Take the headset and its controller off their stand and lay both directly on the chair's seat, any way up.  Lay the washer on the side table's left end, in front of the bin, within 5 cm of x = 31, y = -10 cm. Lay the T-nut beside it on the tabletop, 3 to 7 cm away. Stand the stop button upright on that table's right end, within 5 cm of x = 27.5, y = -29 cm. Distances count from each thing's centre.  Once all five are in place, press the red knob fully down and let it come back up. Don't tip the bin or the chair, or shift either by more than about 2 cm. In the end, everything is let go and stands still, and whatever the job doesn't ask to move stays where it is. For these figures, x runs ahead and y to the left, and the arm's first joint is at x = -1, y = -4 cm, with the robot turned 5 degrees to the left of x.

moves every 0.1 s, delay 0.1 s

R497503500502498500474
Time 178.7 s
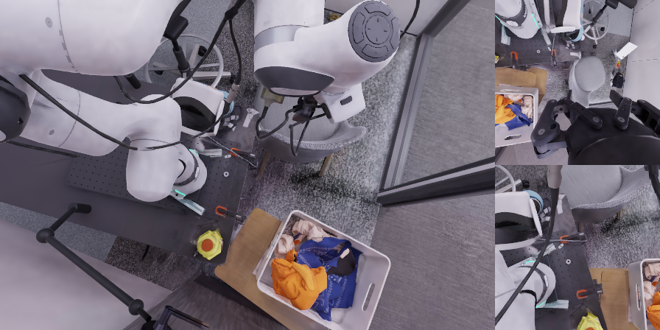C575 R534649335496595531533472590088e416574306

R493506499505496499474
R484514499512491498476
R476521498518487497486
R466529498525483495500
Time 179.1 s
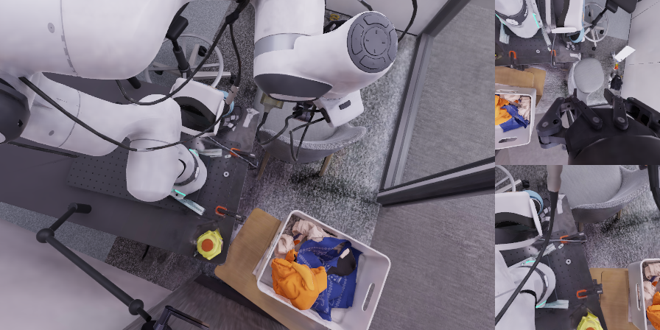C575 R533652335494594535529468590064e416574305

R460533497529481494500
R456535498531479492500
R454535500532478492500
R452534502533478492500
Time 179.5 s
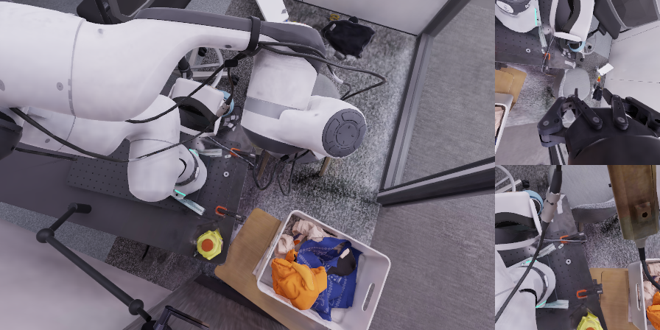C575 R523662333488582557511445582062e414575300

R452533503534477492500
R454532503534477493500
R457533502534477493500
R459534501534477494500
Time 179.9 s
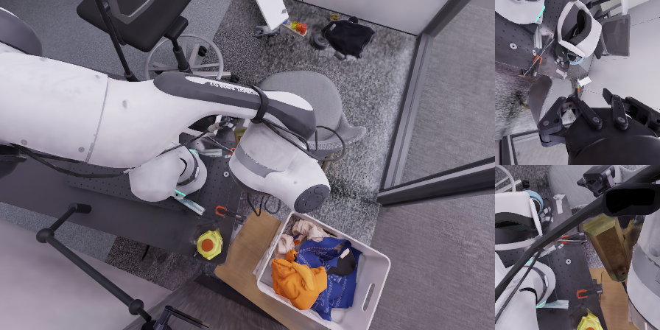C575 R509673332478562575490422561062e418574293

R461535500534477495500
R461537500534477496500
R462540500533477496500
R464544504531478496500
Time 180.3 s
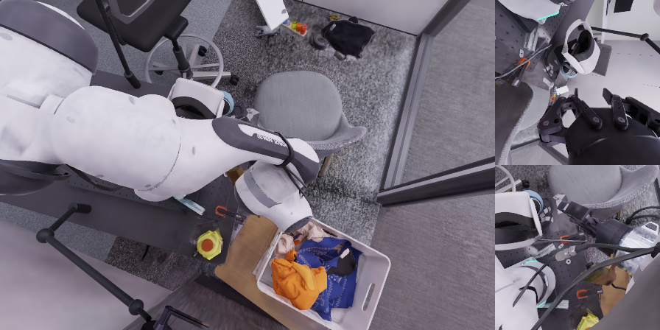C575 R494683332462537585474408529062e440571290

R467548507529479497500
R472548512524483498500
R476546516520486499500
R484535515514490500500
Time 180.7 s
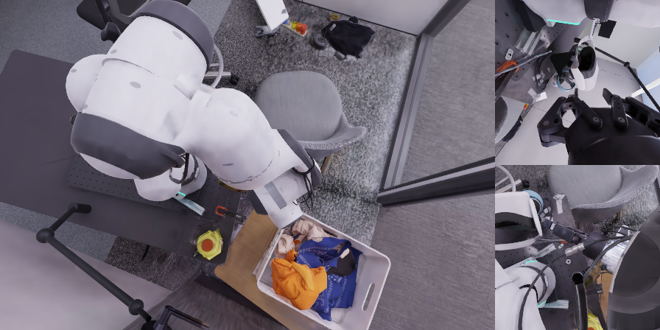C575 R482696335447518583467406499062e472574296

R491524513511493500500
R499511508507496500500
R505502504505499499500
R508497503504500499500
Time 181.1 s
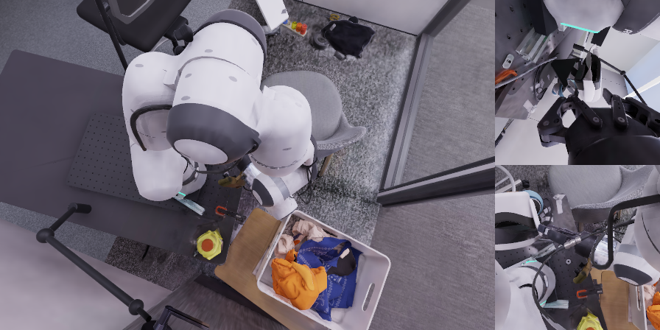C575 R477705338440510579469406488062e490583302

R508495503503501498500
R507495503503501499500
R505495503503501499500
R505495503503501499500
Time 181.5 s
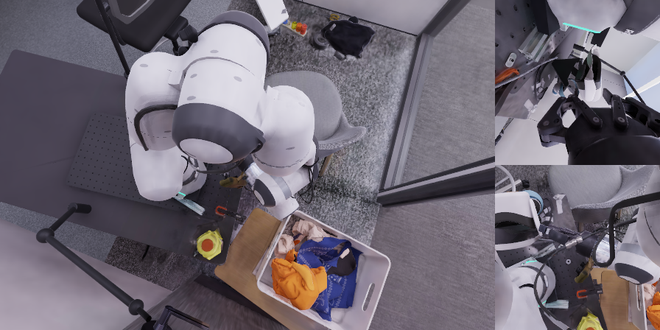C575 R478705338440510579468406488062e492584302

R505495503503501499500
R505495503503501499500
R505495503503501499500
R504496503
R503497502
R502499501
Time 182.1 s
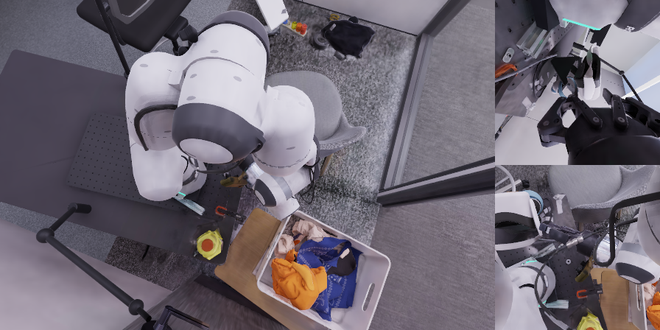C575 R478704339440509580468406486062e492584302

hold
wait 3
R497500505
R494500509
R488500516
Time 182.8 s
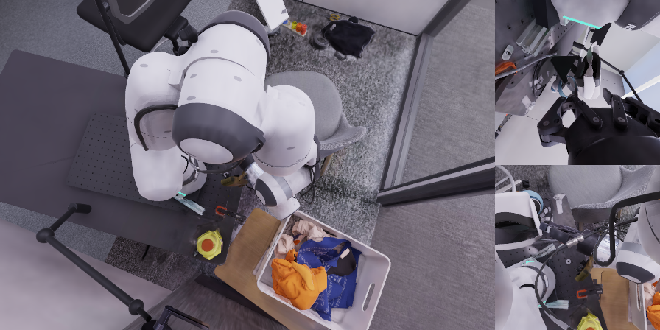C575 R479704339440508580467407485062e492584302

R482501522
R480502521
R481503518
R485504511497500498460
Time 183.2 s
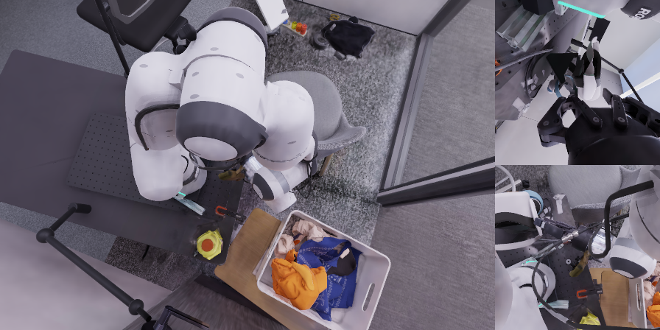C575 R476703344441505580469406483062e492584303

R490504506497500498460
R493503503497500498460
R494503502497500497460
R494503502497500497460
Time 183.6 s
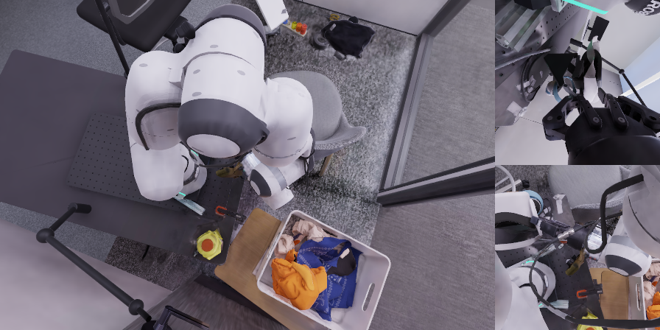C575 R475703346440505580470406483035e492584304

R494503502497500498470
R494503502497500498470
R494503502497500498470
R494503502497500498490
R494503502497500498490
R494503502497500498490
R494503501497500498490
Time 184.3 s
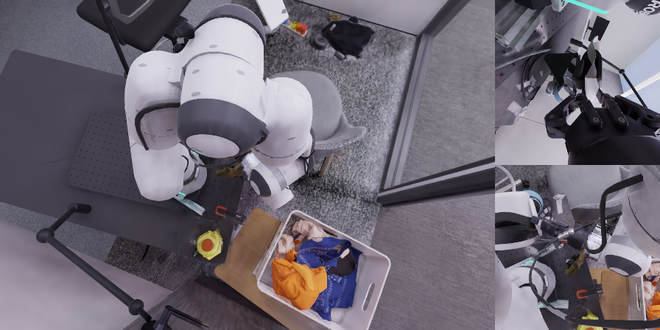C575 R475703346440505580469406483030e491583304

R494503501497500498490
R494504501497499499490
R494504500
R494504500
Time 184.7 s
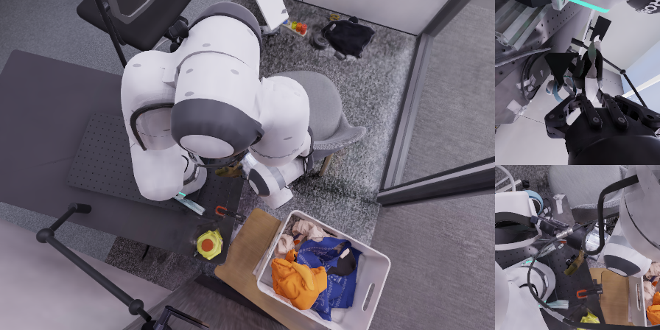C575 R475703347441507580468407484030e490582304

R495504500
R495504500
R495497500
R495489500
R497475499
R500461499
R506447497
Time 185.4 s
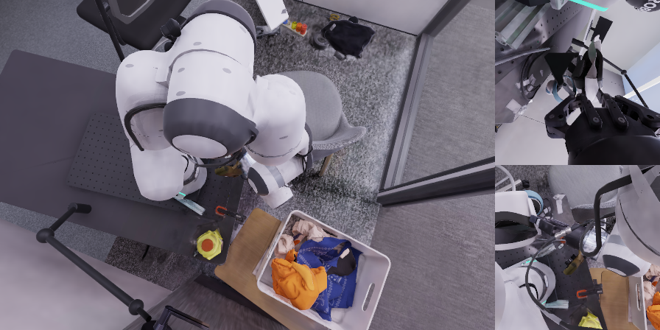C575 R475702347441509580467407485030e486580303

R511436496
R510438495
R506444495503500503490
R500458495503500503490
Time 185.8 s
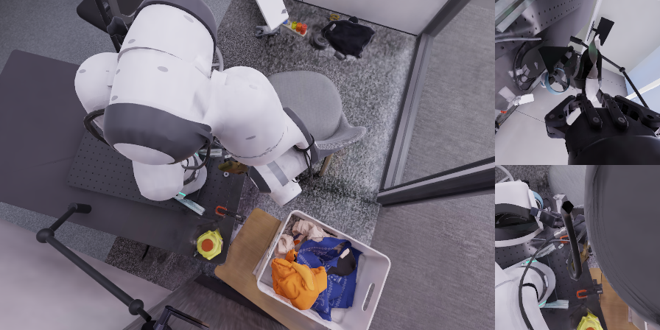C575 R479692347441513580464407488030e473574299

R496470494503500504490
R494477494503499505490
R494480493503499506490
R496481493503499506490
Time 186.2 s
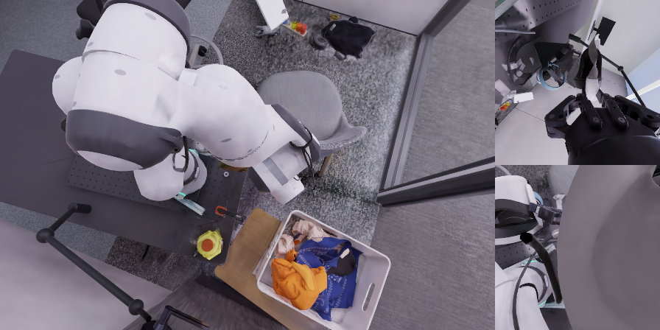C575 R479688348441514580463408488030e466572297

R497481493503499506490
R497481493503499506490
R497481493503499506490
R497481493503499506490
R497481493503499506490
R499482494503500505490
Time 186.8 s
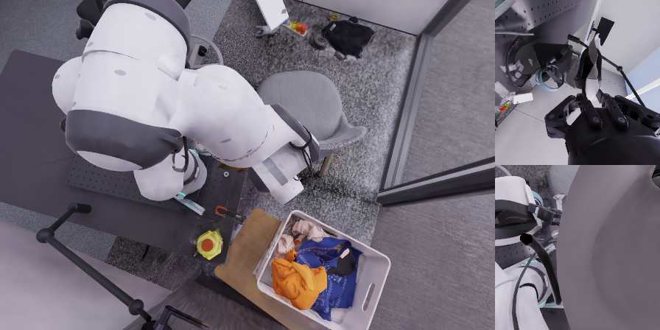C575 R479687347441512580464407488030e465572297

R501485495503500503490
R502489497
R502492499
R501493500
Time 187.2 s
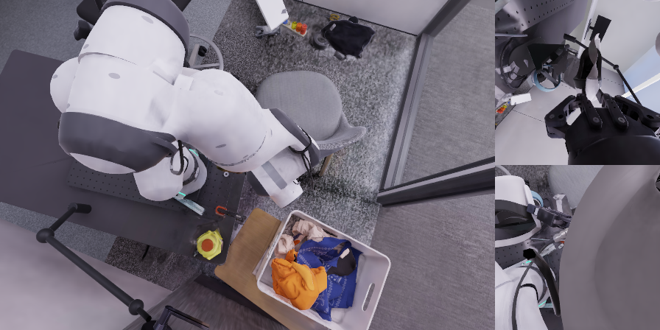C575 R478685346441510580466407487030e465572296

R501494500
R501494500
R501494500
R501494500
R501494500
R501495500
R501497500
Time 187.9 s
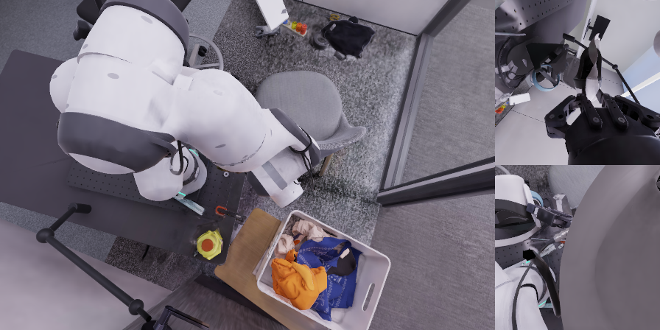C575 R478684346441509580467407486030e465571296

hold
hold
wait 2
R506498500498499499490
R513496500497498498490
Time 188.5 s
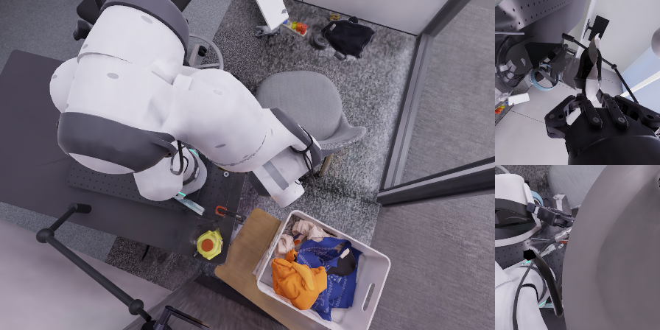C575 R479683346441508580467407485030e464571296

R532489499493496493490
R549484500491493490490
R568478502487490485490
R581474504485488482490
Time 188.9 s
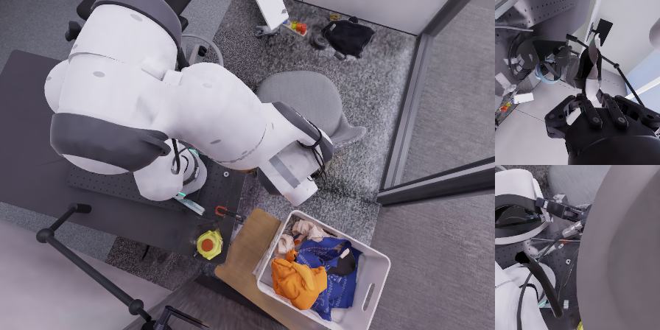C575 R488680345439516578462408490030e462571296

R588479515484485477490
R591485524484483475490
R587500541486481471490
R584515554488480469490
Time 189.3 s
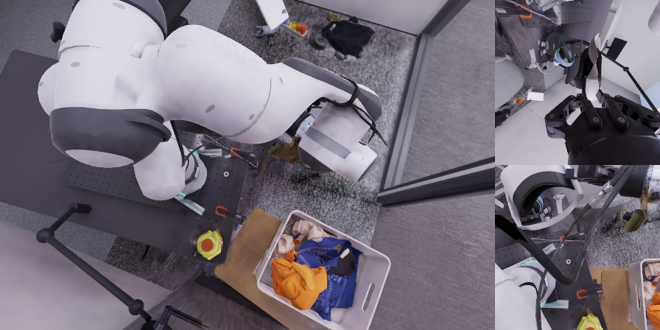C575 R511671348436541565443418497030e461571299

R580529566490479468490
R576537572492478468490
R575542575493477467490
R575545575494476466490
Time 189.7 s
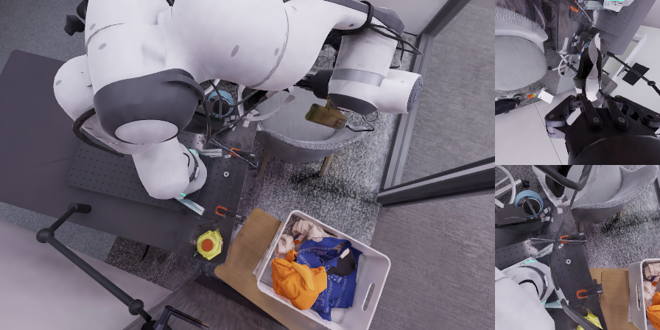C575 R532674365443568546421439493030e467572307

R574551573494476465490
R572556572494476465490
R568565569493476466490
R563573567492476466490
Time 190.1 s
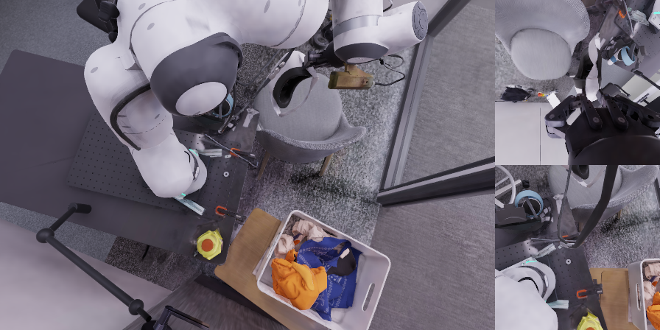C575 R549686383461588528408466479030e476577318

R557581563492478467490
R552587560491479468490
R547591556491480469490
R544593553490482470490
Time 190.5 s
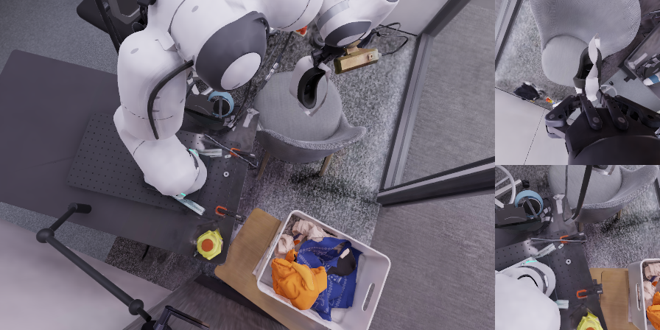C575 R563706398486598512407492463030e484585331

R542594553490483470490
R542594552489483470490
R541593553489483469490
R540592554490482469490
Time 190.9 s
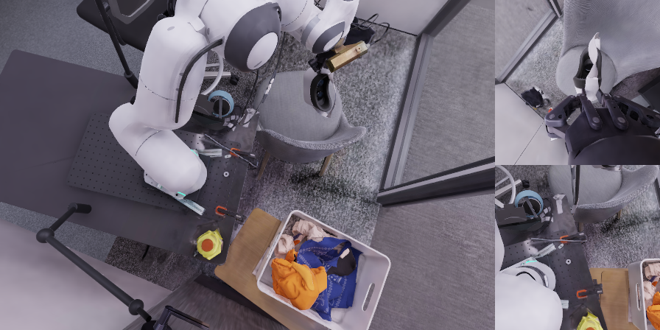C575 R573731408512599498414510450030e489599347

R536585551491483473490
R532578548493484476490
R526570540496486482490
R521564533498488486490
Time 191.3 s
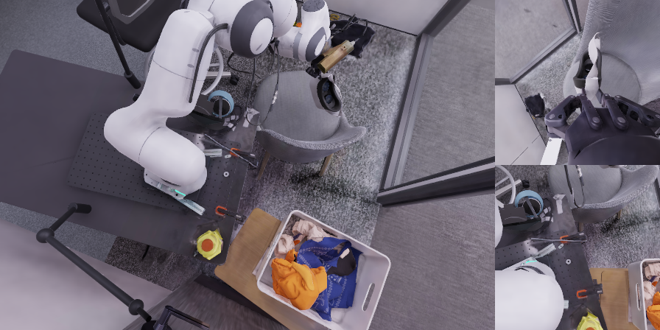C575 R581753417535593490423522440030e488620364

R513560528499490490490
R507557525499492492490
R496550531497492491490
R488545537494492490490
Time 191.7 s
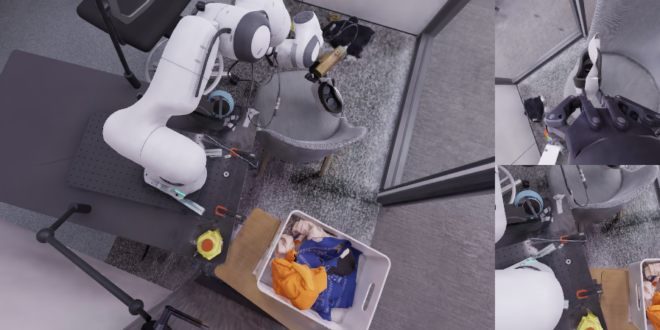C575 R584768421543590487427526437030e488636370

R481540541492492489490
R477538542491493489490
R478538539491493490490
R481539534492493491490
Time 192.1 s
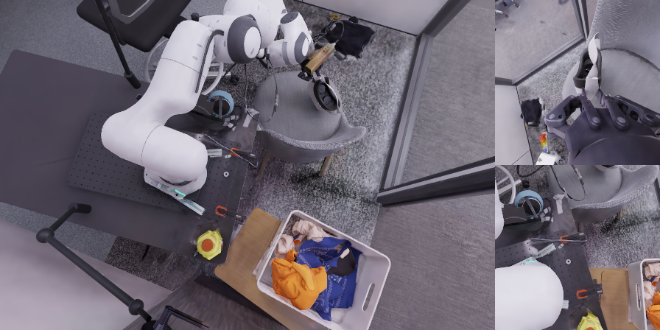C575 R579776429549585482430527434030e482649375

R485541530492493492490
R487543527493493492490
R489541523494493493490
R490538521495493494490
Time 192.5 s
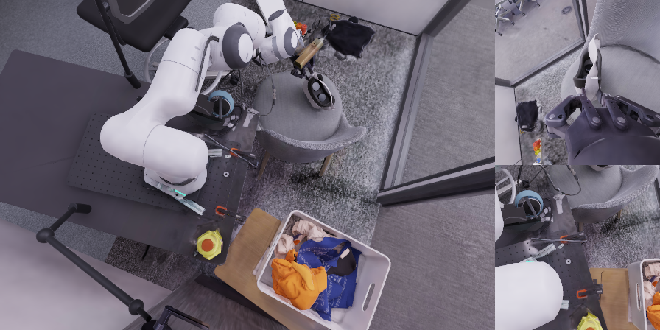C575 R574783436555580475431526432030e478661376

R492531516496493496490
R493528513498493498490
R494526510500493499540
R494524507500493500540e507519491
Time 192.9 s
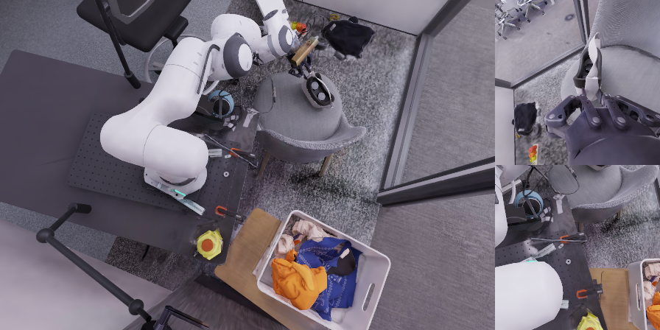C575 R574786439558576472433526431030e478670375

R494523506500494501540e507516492
R491525503500495502532
R488527502501495504523
R486529502501495504514
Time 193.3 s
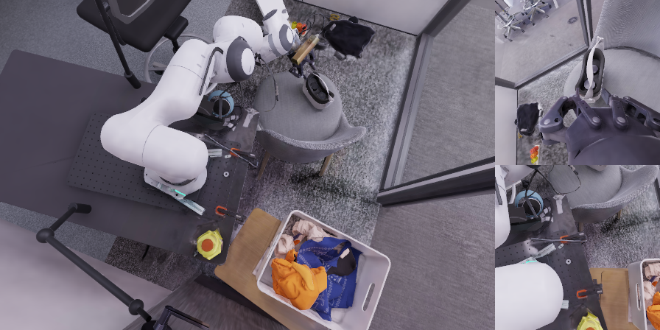C575 R576784440561574473435528430061e479671374

R483530502501495504505
R483530502501495504500
R483530502500495504500
R483530502500495504500
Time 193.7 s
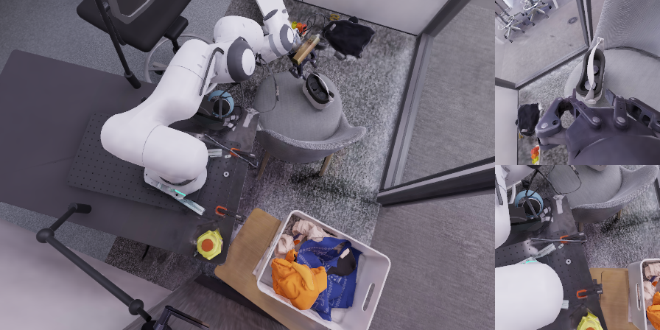C575 R576784440561574473434528430070e479671373

R483530502500495504500
R483530501500495504500
R483530501500495504500
R483530501500495504500
R483530501500495504500
R483530501500495504500
R486527501500495504500
R492519503501495503500
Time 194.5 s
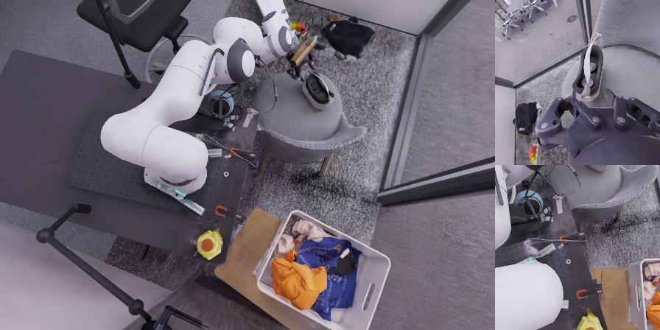C575 R573788439560575473435527429070e479672373

R498510503501496502500
R501503504501497501500
R502501504
R501501504
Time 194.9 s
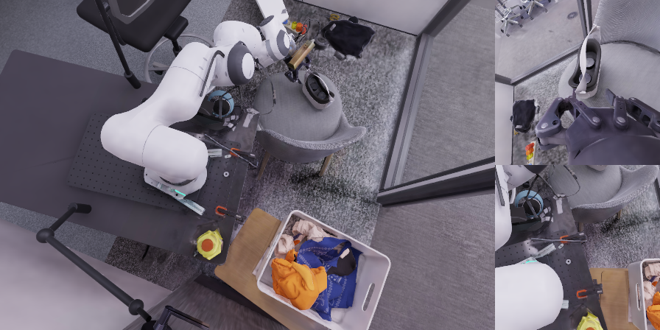C575 R572791439560576474436526428070e479674373

R501501503
R501502503
R501502502
R501502502
R501502502
R496495504
R491489507
R476471507500501502505
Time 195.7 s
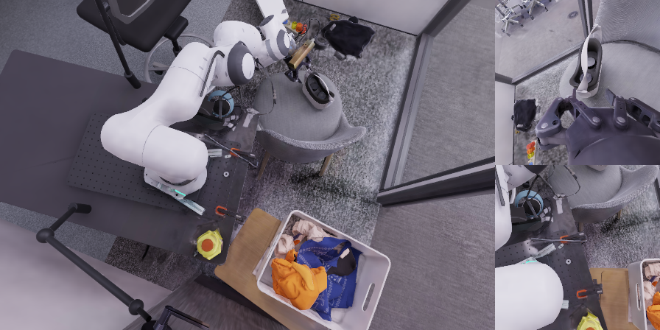C575 R572791440560576475436527428070e478673373

R462453507499504502505
R446435495498515505500
R434424481497524507500
R426419464496534511500
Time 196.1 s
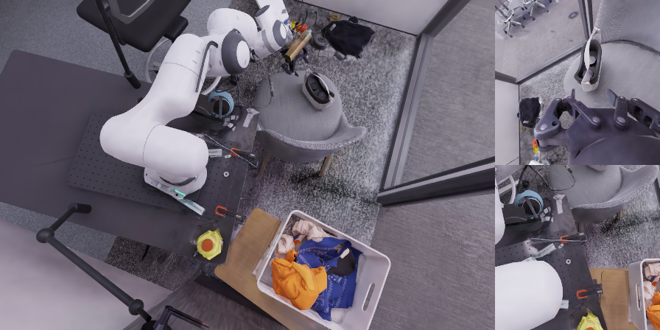C575 R566781445559576474433528431075e474664377

R422419454496538513500e478399505
R420421448496541514500
R421424447496541514500
R421425448497541514500
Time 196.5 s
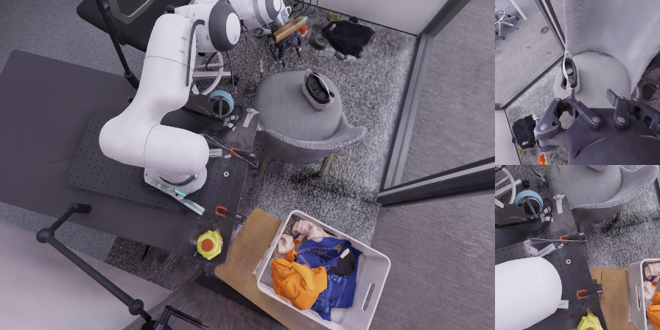C575 R548758438540579454412520457075e469642380

R421426450497541513500
R419428450497540512500
R417431450497538512500
R414438446498533511500
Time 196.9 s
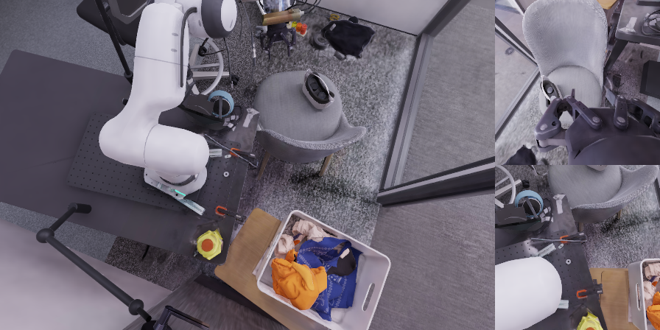C575 R531738427511580441401510494075e467624376

R411444442498528510500e483416457
R407456434499521507500e477414449
R404464428499515506500
R404473424500510505500
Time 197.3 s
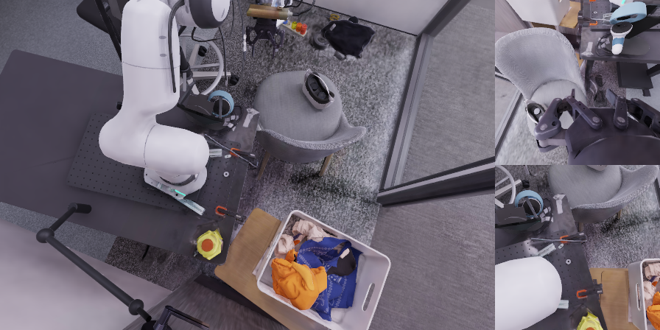C575 R512723415491579439402504518075e464606368

R407481423502507503500
R422495429503505502500
R436507434503504502500
R456513447503504502500
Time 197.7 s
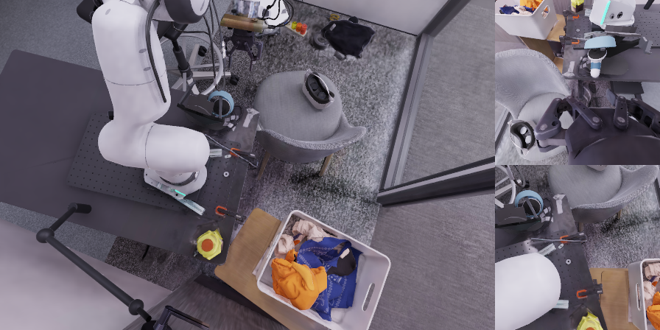C575 R491719398488577438403502522075e457591357

R470516458503504502500
R480511472503504502500
R485505482503504502500
R487500489503504501500
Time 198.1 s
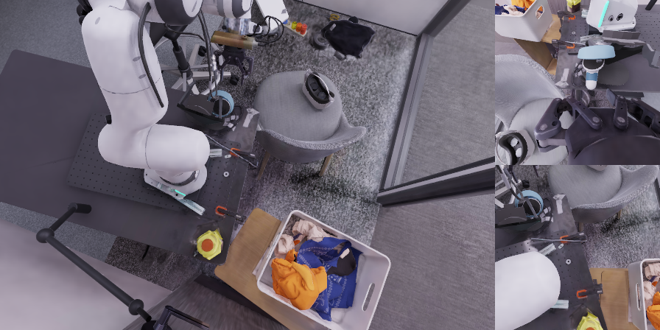C575 R485723388487578438403502522075e455586352

R487497492503504501500
R488497492502504501500
R487497492502503502500
R487497492502503502500
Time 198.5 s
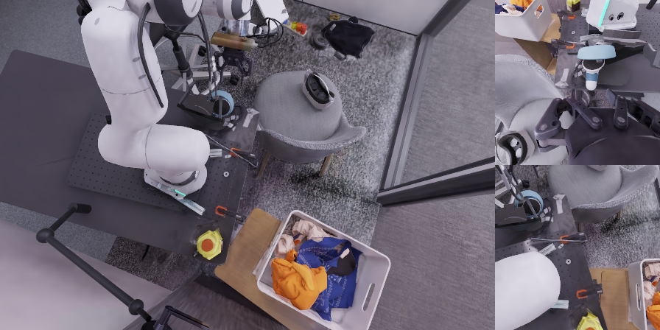C575 R485724388487578439403502523075e455586351

R487497491502503502500
R487497491502503502500
R487497491502503502500
R488497492502503502500
R488497492502503502500
R489498492502503501500
R490499493502503501500
R490499494501503501500
